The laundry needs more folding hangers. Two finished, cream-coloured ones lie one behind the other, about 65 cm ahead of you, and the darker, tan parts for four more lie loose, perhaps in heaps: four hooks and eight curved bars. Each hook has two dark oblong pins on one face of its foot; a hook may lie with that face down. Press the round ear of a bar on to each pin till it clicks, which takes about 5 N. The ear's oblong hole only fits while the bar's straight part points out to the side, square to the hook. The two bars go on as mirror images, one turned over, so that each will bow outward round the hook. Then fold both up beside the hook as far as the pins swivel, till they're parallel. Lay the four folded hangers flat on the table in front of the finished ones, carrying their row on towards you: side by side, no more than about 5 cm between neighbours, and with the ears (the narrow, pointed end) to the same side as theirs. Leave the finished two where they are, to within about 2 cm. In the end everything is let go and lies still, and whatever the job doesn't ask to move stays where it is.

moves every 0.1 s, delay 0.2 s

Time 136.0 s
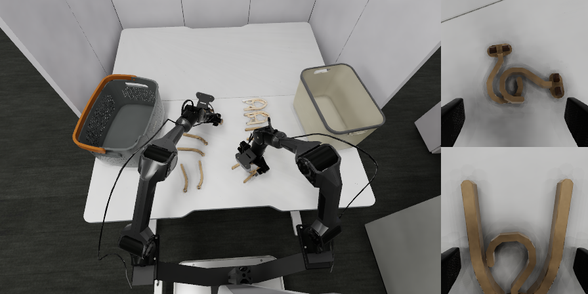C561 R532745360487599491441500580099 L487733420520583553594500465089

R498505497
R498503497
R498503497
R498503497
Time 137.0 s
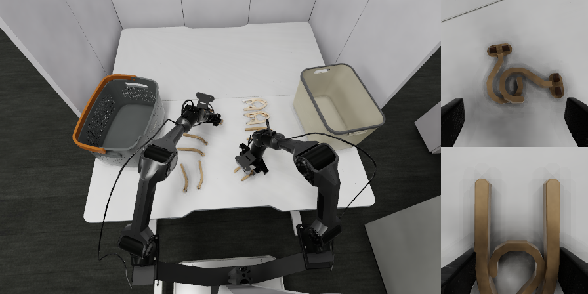C561 R532748359488599491439500580067 L487733419520583553594500465089

R499500499500501500492
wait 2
R500488500
R500476500
R505464507500506500490
R510455515500511500490
R516460525501516500490
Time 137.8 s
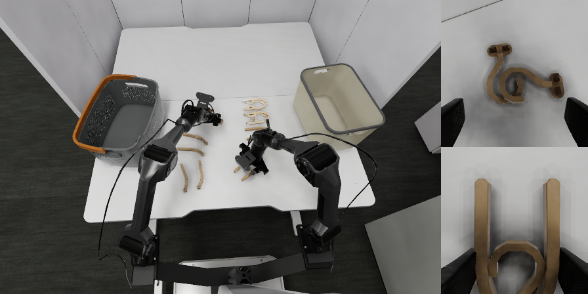C561 R532746359487599490440500580067 L487733419520583553594500465089

R522468530501520500490
R526479532500522500490
R527484532500522499490
R527491532500522499490
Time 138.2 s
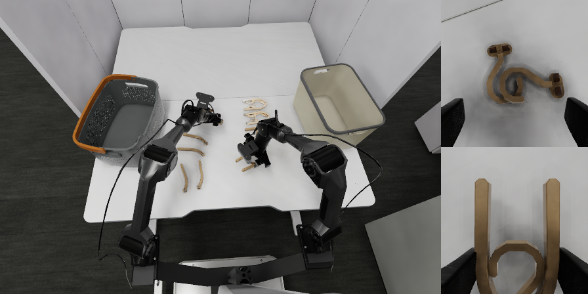C561 R534736365484598492456500590067 L487733419520583553594500465089

R527497531499522499490
R526509528499521499490
R523515525499518499490
R518514520500513499490
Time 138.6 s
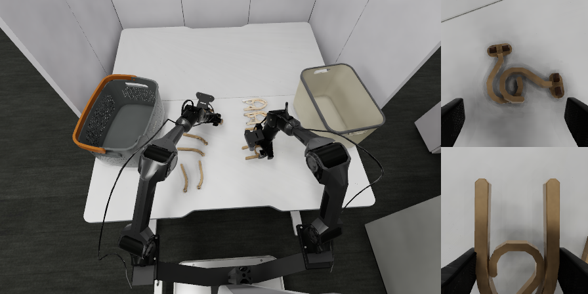C561 R541734374482598495479501598067 L487733419520583553594500465089

R511514516501508499490
R507513512502504499490
R505512510502502499490
R504508508
